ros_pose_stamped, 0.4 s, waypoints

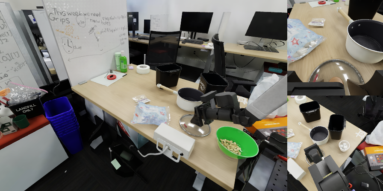R 469 -34 44, 84 -6 -53, -7 -100 0, 59. Camera 259 507 532, 64 -53 -55, -63 -78 1
pose: {position: {x: 0.4692, y: -0.0342, z: 0.0436}, orientation: {x: 0.875, y: -0.033, z: 0.483, w: 0.017}}
gripper: {position: 0.0588}

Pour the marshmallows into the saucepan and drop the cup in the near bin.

pose: {position: {x: 0.4584, y: -0.0478, z: 0.1037}, orientation: {x: 0.875, y: -0.042, z: 0.483, w: 0.016}}
gripper: {position: 0.0574}
